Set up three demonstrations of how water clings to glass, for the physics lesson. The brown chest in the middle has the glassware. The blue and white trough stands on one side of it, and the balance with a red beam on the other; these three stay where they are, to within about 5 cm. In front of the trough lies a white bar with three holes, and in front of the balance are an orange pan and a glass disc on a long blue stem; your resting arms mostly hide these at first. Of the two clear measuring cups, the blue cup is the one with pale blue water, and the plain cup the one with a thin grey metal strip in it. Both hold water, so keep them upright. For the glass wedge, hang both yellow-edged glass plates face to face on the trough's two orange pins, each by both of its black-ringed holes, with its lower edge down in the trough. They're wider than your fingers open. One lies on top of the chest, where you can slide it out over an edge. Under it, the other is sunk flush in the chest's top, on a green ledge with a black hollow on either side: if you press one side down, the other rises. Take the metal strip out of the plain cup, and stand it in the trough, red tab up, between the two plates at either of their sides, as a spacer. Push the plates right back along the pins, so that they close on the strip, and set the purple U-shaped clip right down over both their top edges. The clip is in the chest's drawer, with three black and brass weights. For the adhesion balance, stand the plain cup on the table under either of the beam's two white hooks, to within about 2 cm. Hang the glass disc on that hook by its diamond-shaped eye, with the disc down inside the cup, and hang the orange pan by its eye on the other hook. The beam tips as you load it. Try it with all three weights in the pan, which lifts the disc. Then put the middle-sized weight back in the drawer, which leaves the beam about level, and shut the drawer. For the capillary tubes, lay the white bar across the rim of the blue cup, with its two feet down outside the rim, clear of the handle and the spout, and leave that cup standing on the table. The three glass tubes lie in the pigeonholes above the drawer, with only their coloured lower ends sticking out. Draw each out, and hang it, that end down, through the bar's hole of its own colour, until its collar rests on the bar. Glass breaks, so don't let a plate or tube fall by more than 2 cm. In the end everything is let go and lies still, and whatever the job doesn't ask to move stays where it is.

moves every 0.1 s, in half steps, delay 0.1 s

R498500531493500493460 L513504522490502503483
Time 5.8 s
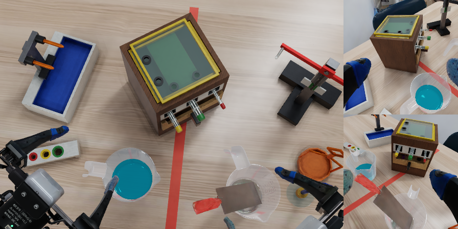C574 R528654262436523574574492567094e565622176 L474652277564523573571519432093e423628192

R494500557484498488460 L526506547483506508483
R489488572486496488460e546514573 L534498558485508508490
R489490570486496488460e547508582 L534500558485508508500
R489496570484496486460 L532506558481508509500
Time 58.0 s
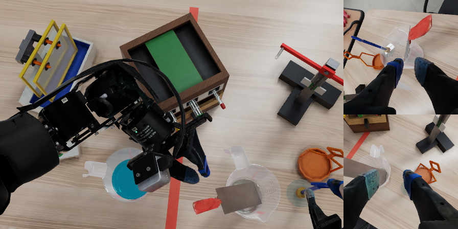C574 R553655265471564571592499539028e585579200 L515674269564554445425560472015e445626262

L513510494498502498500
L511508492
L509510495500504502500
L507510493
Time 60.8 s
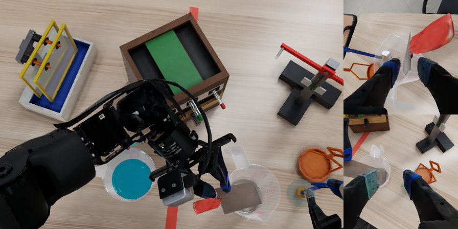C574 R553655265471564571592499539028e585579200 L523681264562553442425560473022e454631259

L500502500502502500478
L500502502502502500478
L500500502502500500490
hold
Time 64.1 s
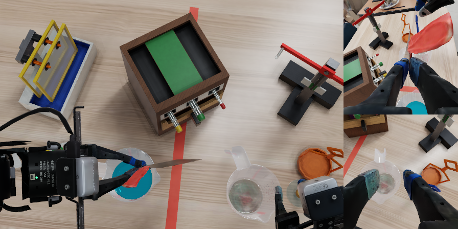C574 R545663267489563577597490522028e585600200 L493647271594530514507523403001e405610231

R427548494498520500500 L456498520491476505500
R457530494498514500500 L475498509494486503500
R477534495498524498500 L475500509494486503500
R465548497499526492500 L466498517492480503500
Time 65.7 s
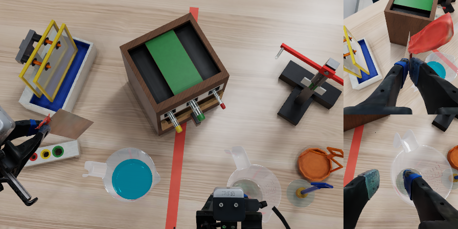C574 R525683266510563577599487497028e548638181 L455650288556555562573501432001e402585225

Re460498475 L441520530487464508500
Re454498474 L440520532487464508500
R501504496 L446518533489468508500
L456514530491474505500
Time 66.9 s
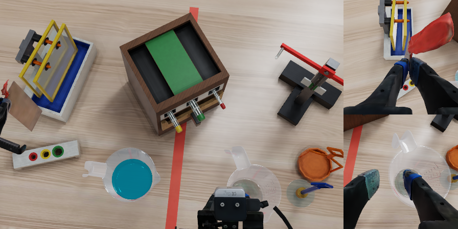C574 R525683266511563577599487497028e541637178 L438660299526569567593500464001e401593226

L496506517
L496504517502496500500
L495502511
Re489498495 L497498506
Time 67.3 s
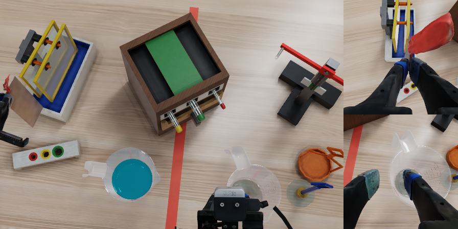C574 R525683266510563577599487497028e540637178 L438661301525569568594500466001e401596227

Re491498495 L499498504
L499498504
hold
L499498504
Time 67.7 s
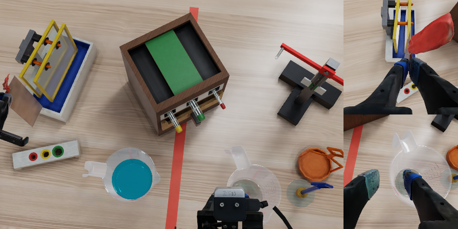C574 R525683266510563577599487497028e539637177 L438661301525569568594500466001e401596227

hold
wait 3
L502502514
L501502526502498502500
L509500537
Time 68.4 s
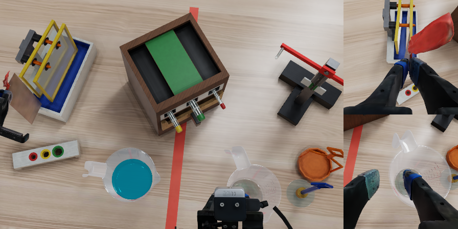C574 R525683266510563577599487497028e539637177 L438661304524569569594501467001e402599228

L512500541
L513504541
L511508535
L509508519
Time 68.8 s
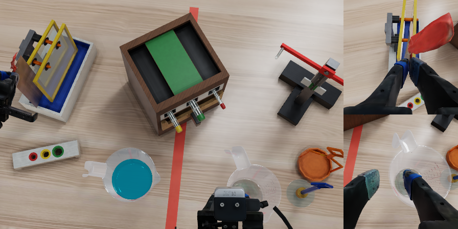C574 R525683266510563577599487497028e539637177 L440662312522568569595502468001e404606231

L503512508
L500516502
L500520498
L502514498e503516496
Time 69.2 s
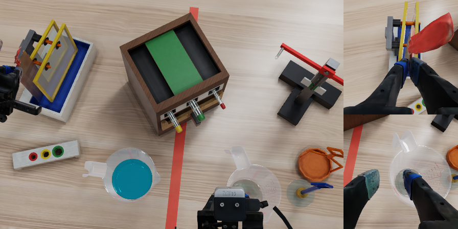C574 R525683266510563577599487497028e539637177 L440664313522568570595502468001e405610232

L501514496e503516494
L502514498
L500518498
L502518498
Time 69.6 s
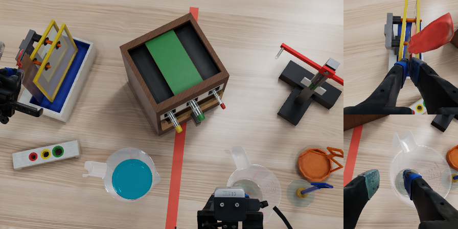C574 R525683266510563577599487497028e539637177 L439667314522568570595502468001e406612232

L501512496
L501508496
L503504496
L503504496
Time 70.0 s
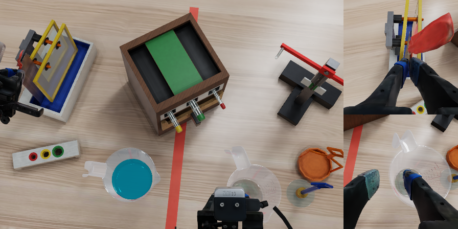C574 R525683266510563577599487497028e539637177 L439667314522568570595502468001e406613232

L503504496
L501504496
L501504496
hold
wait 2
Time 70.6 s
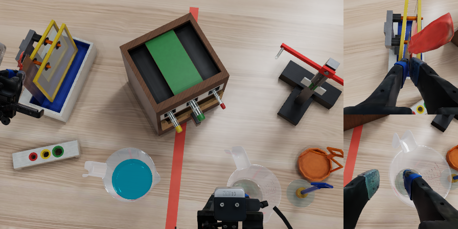C574 R525683266510563577599487497028e539637177 L439668313523568570595502468001e406613232

L502502498500500500540
L502502498500500500540
L500500500500500500540
L500498502502500500526
L500498502502500500513
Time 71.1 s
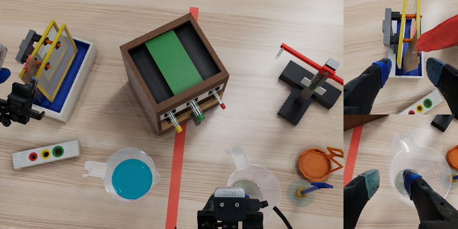C574 R525683266510563577599487497028e539637177 L440668313523568570595501467052e406613232

hold
hold
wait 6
L498504502513500494500
L497508506527500490500
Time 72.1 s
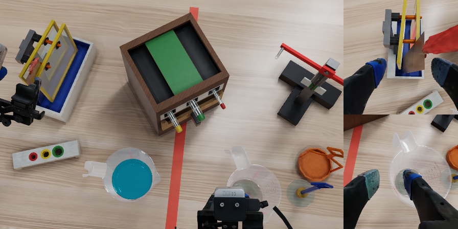C574 R525683266510563577599487497028e539637177 L440668314525561575594501467056e406614231

L494516501529500488500
L496516501529500488500
L494520503529500488500
L494522503529500488500
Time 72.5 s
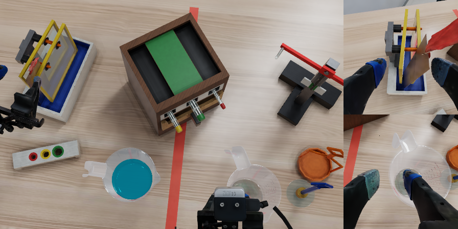C574 R525683266510563577599487497028e539637177 L439669315530543585594501467056e408617229

L496544503517500492500
L496558503508500497500
L498542502
L500528512
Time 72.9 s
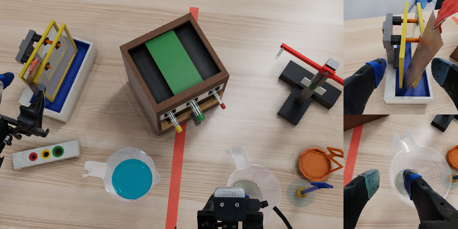C574 R525683266510563577599487497028e539637177 L439678315531534589594500467056e412625230

L503522520
L504526518
L502516512
L504508514
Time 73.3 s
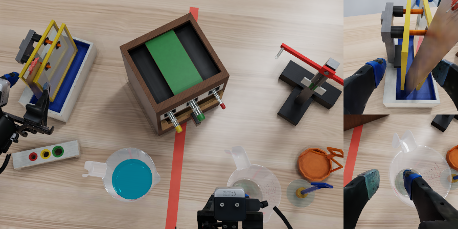C574 R525683266510563577599487497028e539637177 L439682318531534589594501467056e416629232

L506502517
L508502517
L506502515
L506502515
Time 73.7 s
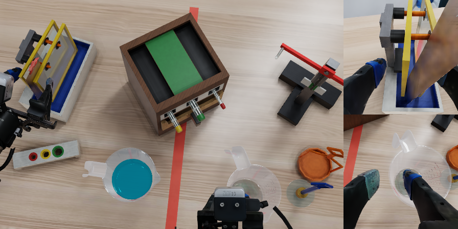C574 R525683266510563577599487497028e539637177 L440683321531533589594501467056e417630234

L506504515
L503502510
L503502504
hold
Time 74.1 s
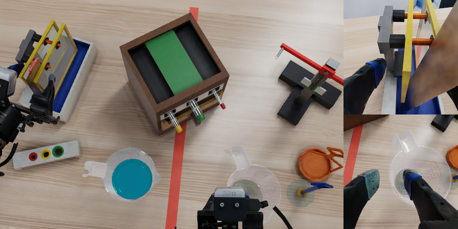C574 R525683266510563577599487497028e539637177 L441683323531533589594501467056e419631235

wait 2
L502500502500500498495
L502500502500500498495
L500500502500500500490
L500498502500500500490
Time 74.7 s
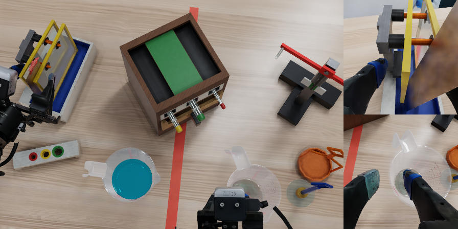C574 R525683266510563577599487497028e539637177 L441683323531533589594500467047e419631235

L500500500500500500490
L498500500500500500490
L498500500500500500490
L498500500500500500490
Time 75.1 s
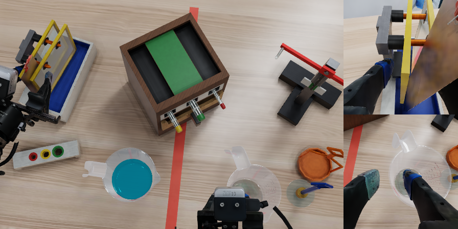C574 R525683266510563577599487497028e539637177 L441683323532533589594500466034e419631236

L498500500500500500490
L498500500500500500490
L498500500500498500490
L498500500500498500490
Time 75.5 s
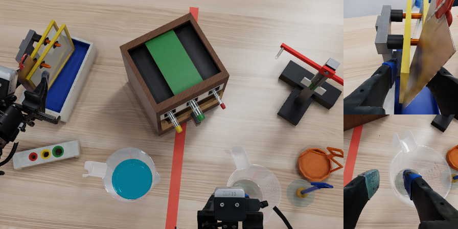C574 R525683266510563577599487497028e539637177 L442683323532534589594500466020e419631236

L500500500500500500490
L500500500500500500492
L500500500500500500494
L500500500500500500495
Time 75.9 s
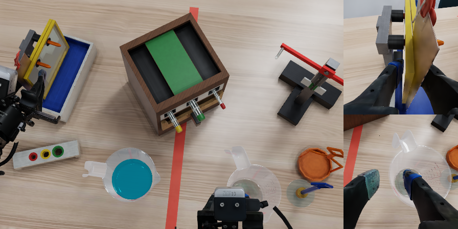C574 R525683266510563577599487497028e539637177 L442683323532533589594500466012e419631236

L500500500500500500495
L500500500500500500495
L500500500500500500505
hold
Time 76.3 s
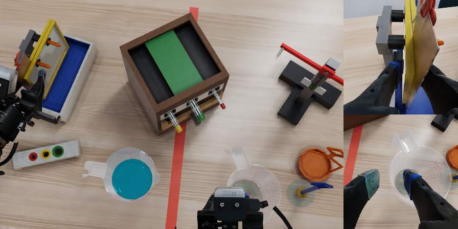C574 R525683266510563577599487497028e539637177 L441683323532533589594500466012e419631236

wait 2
L498500500
L496502503500498500500
L496502503
L494504503500496500500
L494504503
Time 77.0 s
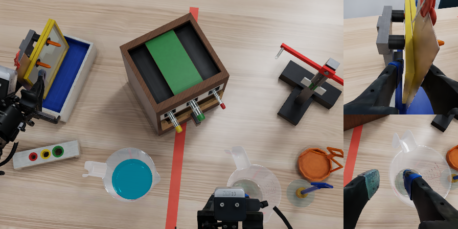C574 R525683266510563577599487497028e539637177 L441683323532533589594500467012e419631236

L496504503
L496504503
L496504503
L496504503
L496504501
L496504501
L496504503
L496504503
L496504503
L496504501
L496504501
L496504501
L496504501498498502517
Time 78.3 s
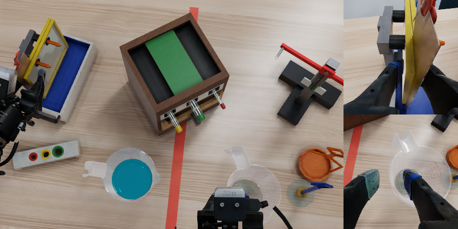C574 R525683266510563577599487497028e539637177 L441683323531533589595500467014e419631236

L496504501498498502517
L500500502500500500511
hold
hold
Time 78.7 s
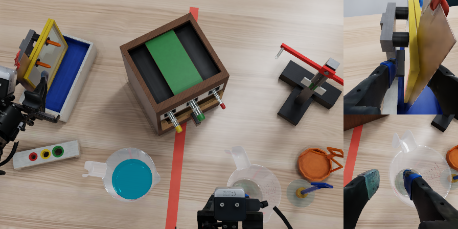C574 R525683266510563577599487497028e539637177 L440684323530534589595500468028e419631236

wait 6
R500512502
R499522506
R499524506
R501510508
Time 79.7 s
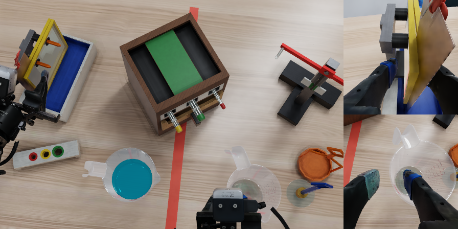C574 R525686266511564576599486498028e539638178 L441684323530534589595500468028e420631236

R503510506
R503510508
R503514508
R503512508
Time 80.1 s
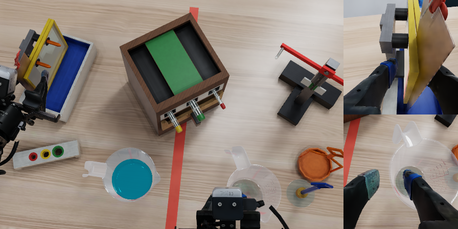C574 R525689267511564576599486498028e538638179 L441684323530534589595500468028e420631236

R503514508
R503508506
R501502504
R501500504
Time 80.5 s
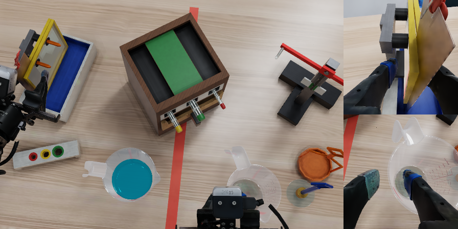C574 R526690267511564576599486498028e538639180 L441684323530534589595500468028e420631236

R501500504
R501498504
R501498504
R501498504
hold
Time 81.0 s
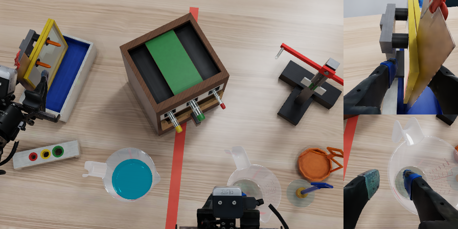C574 R526690268511564576599486498028e538639180 L441684323530534589595500468028e420631236

hold
hold
R500500500500502500472
R500500500500502500472
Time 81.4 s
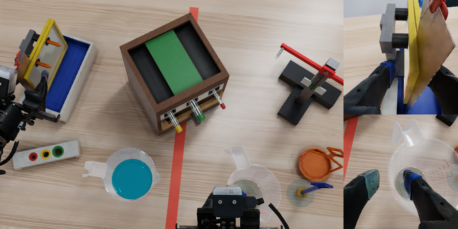C574 R525690268511563577599486498015e538639180 L441684323530534589595500468028e420631236

R500500500500500500485
hold
hold
hold
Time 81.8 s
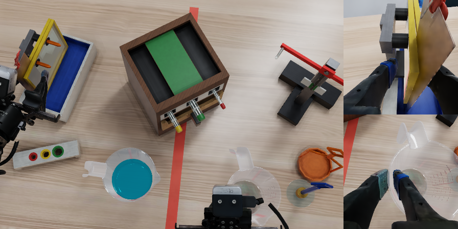C574 R525690268511564576599487497004e538639180 L441683323530533589595500468028e418630234

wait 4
R503482506500502500497 L492490473
R506464511 L485480446
R506466511 L483486452
R517476538504506499497 L488482453
R528488559502510498497 L486474443
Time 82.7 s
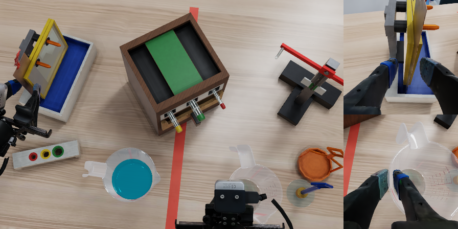C574 R528686272513565575599488494004e538640183 L438680313530533589595499468028e412625229

R526486555504508497497 L483484452
R519494552502500500497 L495498462491510509500
R520498562 L501504464486518516500
R519492548 L497504474490512513500
